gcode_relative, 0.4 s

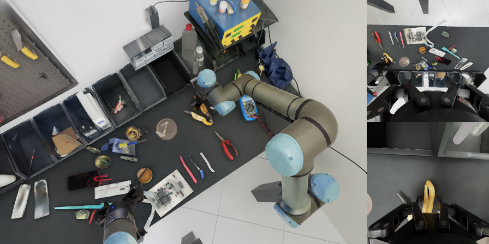R 606 -134 19, 0 0 -100, 2 -100 0, 52. L 379 360 432, 48 -2 -87, -1 100 -2, 87. Camera 259 194 1305, 24 -15 -96, -53 -85 0

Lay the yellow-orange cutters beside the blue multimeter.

T1 G91 G1 X-1.5 Y-1.8 Z3.2 A0.0 B0.0 C0.0 S0.4
